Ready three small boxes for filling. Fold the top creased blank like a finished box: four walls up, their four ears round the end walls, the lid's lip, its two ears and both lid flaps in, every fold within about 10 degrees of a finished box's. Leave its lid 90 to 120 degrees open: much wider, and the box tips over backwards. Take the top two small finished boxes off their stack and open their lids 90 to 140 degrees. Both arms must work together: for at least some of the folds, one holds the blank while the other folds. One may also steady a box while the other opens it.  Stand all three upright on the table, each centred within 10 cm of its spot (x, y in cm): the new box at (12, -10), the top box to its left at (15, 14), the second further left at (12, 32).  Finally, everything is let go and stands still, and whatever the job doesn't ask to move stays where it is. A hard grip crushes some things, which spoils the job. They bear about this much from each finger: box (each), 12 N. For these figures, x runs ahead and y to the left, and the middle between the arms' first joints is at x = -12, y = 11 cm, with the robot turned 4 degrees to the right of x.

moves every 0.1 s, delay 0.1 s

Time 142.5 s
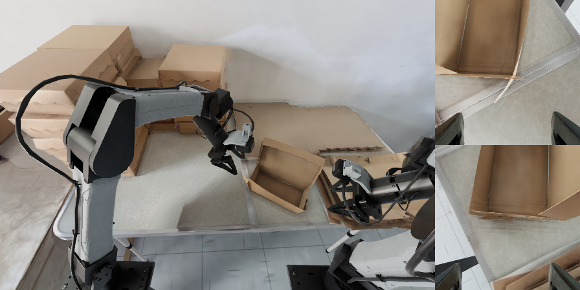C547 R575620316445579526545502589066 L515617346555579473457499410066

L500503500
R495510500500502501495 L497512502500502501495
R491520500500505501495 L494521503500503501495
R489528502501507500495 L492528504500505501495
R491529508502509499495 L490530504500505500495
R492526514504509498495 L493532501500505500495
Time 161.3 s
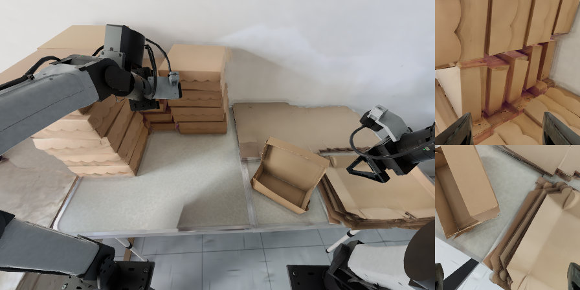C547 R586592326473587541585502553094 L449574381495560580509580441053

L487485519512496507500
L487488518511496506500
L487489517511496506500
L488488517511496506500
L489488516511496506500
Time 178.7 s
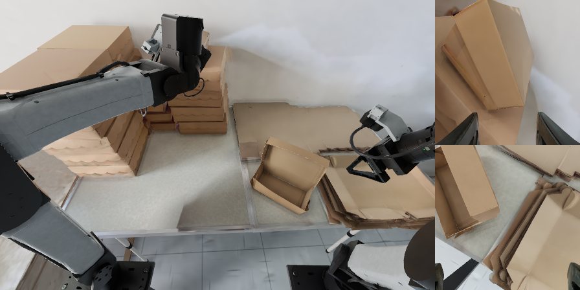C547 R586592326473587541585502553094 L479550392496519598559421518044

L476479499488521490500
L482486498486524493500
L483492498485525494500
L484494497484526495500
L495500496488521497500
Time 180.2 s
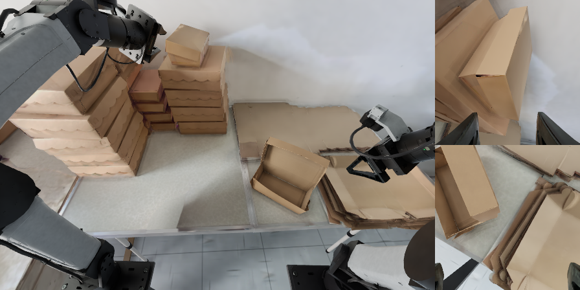C547 R586592326473587541585502553094 L462541392532538587549415519044

L499495500
L499497500
L499498500
hold
hold
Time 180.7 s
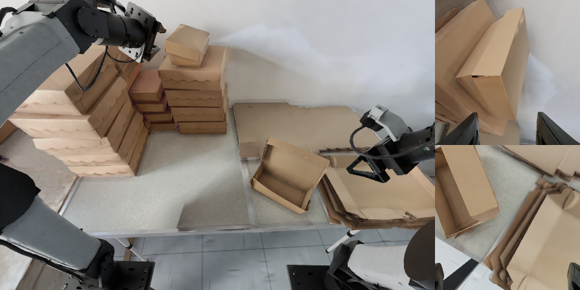C547 R586592326473587541585502553094 L462539392532537587550415518044

L509506501502494497506
L520512502504488494506
L527519503505483492500
L524516504507478490500
L514506506510475489500
L507501507510475489500
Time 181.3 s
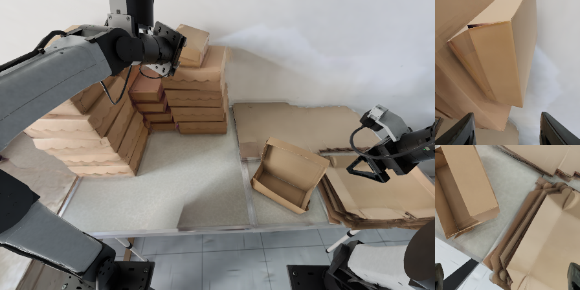C547 R586592326473587541585502553094 L476549391524534591544413521049

L502501508509477490500
L496503508506482492500
L496510508504485494500
L498512506502487495500
L501513505502488495500
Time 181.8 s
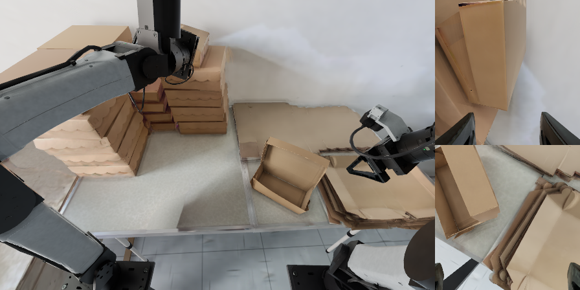C547 R586592326473587541585502553094 L479547393511524596534408519049

L504514503501490496500
L502514503501491496500
L500514503500491497500
L501515503500491497500
L500515503500492498500
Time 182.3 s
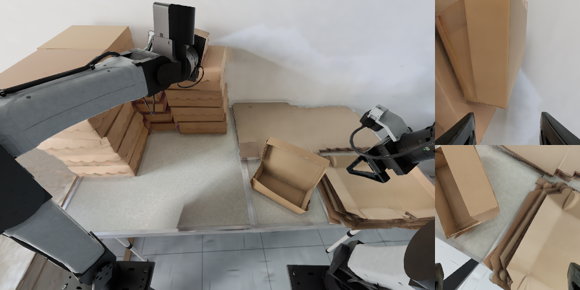C547 R586592326473587541585502553094 L482549393504521598529406519049

L499513502500494498500
L496510502499495499500
L495510501499496499500
L496511501499497499500
L497511501499497499500
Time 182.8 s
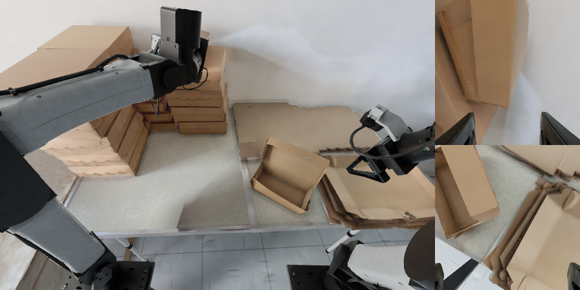C547 R586592326473587541585502553094 L483550394501520598526405519049

L497509501
L498506501
L499503501
L500503500
L500502500
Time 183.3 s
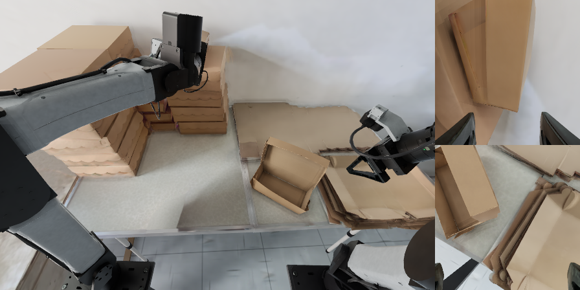C547 R586592326473587541585502553094 L482552394499521598525405520049

hold
hold
hold
L501502508500501502505
L502503515500501503505
L503502515
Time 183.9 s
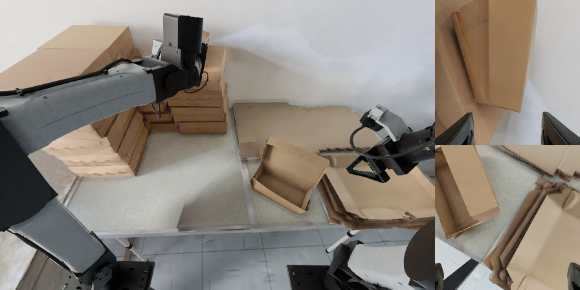C547 R586592326473587541585502553094 L482553395498521598526406521052

L503497515501502502500
L501488513503502501500
L500484513503502501500
L501486513503502501500
L501489512502502501500
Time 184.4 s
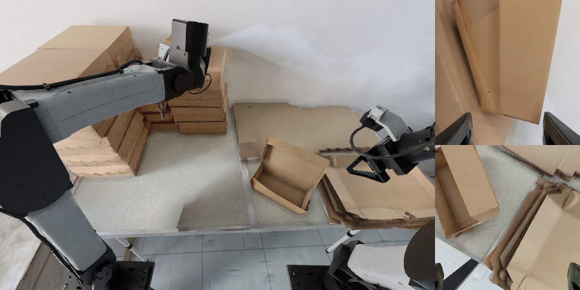C547 R586592326473587541585502553094 L484557400498523597528407522053

L501491510502502501500
L501491510502502501500
L500490510502502501500
L500488508502502500500
L500487505503502500500
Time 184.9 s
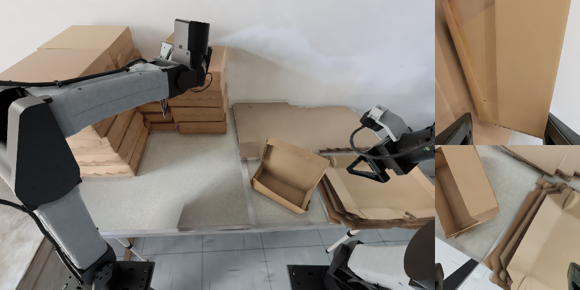C547 R586592326473587541585502553094 L484558403497523597529407523053

L500487503502502500500
L500488503502502500500
L500488502502502500500
L500489502502502500500
L500491502
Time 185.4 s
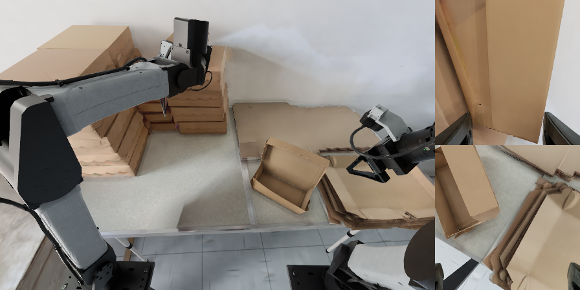C547 R586592326473587541585502553094 L484556403498522598529407522053

L500494501
L500497501
hold
hold
hold
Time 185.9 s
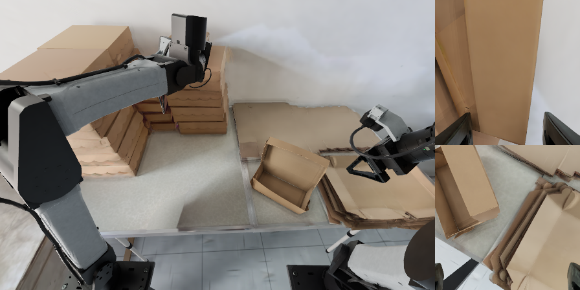C547 R586592326473587541585502553094 L484555404499521598529406520053

L499500498
L499499497
L499499495
L499498493
L499499493500500500495
L499499493500500500495
L499500494500500500495
L499500493500500500495
L499500493500500500495
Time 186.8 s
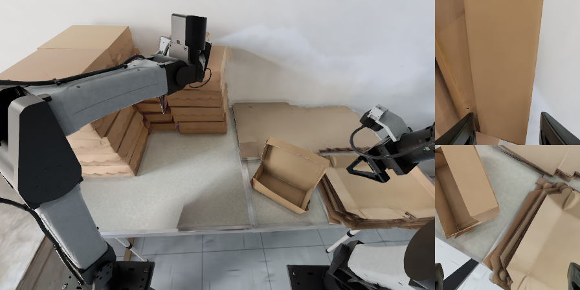C547 R586592326473587541585502553094 L484555404499521598529407520047

L498501493500500500495
L498501493500500500495
L498498494500500500495
L499494494501500499495
L499495494501500500495
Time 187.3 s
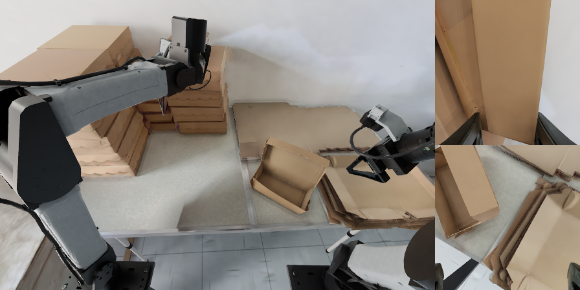C547 R586592326473587541585502553094 L484556404499522598530407521039

L499496495501500500495
L498498497500500500495
L499500499500499500495
L500501500500499500495
L500501500500499500495
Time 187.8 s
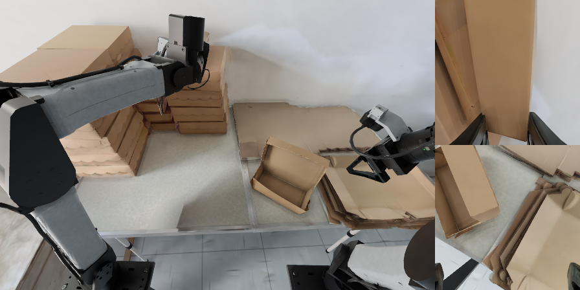C547 R586592326473587541585502553094 L483554403499521598529406520031

L499501500500499500495
L500501500500500500495
L500501500500500500495
L500501500500500500508
hold
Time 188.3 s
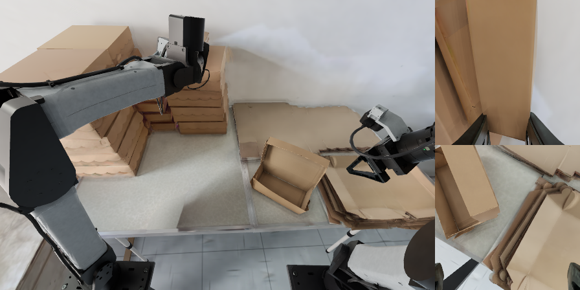C547 R586592326473587541585502553094 L483555403499521598529406520029

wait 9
L499499500500500503500
L499497500501499507500
L499495500502499511500
L499494500502499515500
L499494501503499518500
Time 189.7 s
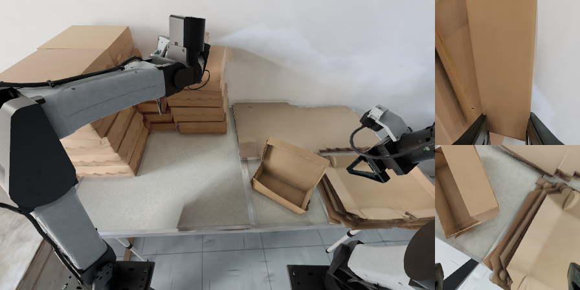C547 R586592326473587541585502553094 L483554402498520598535408520029

L500494501504499520500
L500495502504499521500
L501495502505499522500
L501496503504500517500
L502498503503500512500
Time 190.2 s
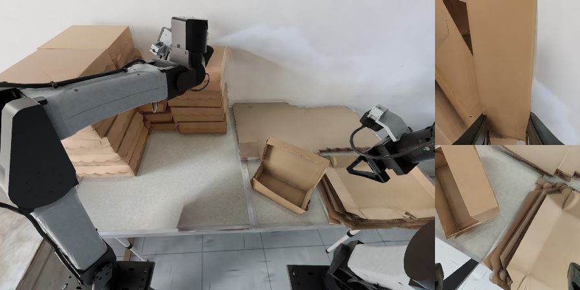C547 R586592326473587541585502553094 L482553402493516598555418517029

L502500503503500508500
L503502503502500506500
L503502503502500504500
L503501503
L503501503
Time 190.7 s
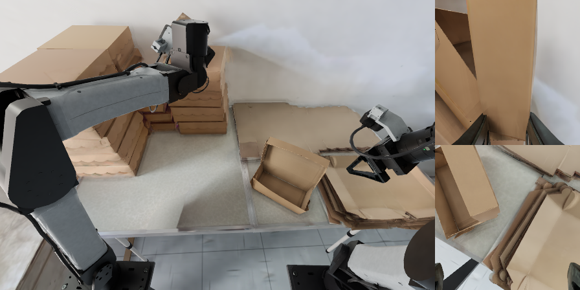C547 R586592326473587541585502553094 L482553402491513599563424516029

L503502503
L503502503
L504502503
L503503503
L503504503
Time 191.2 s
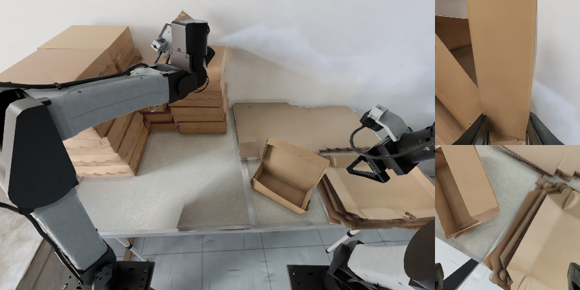C547 R586592326473587541585502553094 L482552402491512599563424515029

L502504502
L501503502
L501502501
hold
hold
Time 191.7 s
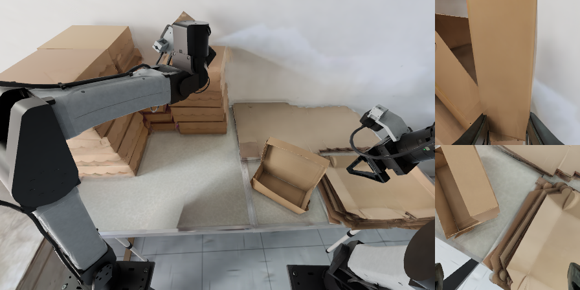C547 R586592326473587541585502553094 L483553402491511599563424514029

L500501500499500500514
hold
L500501500499500500496
L500499500500500500495
L500498500500500499495
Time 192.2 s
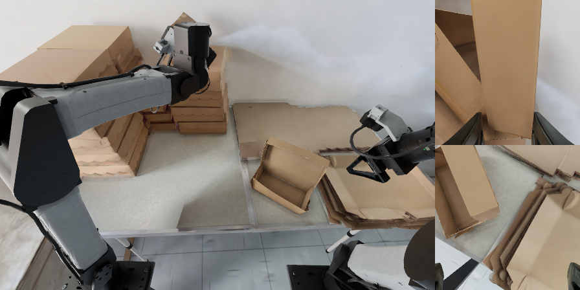C547 R586592326473587541585502553094 L483554403491512599564424515036

hold
L499498500500500499495
hold
hold
hold
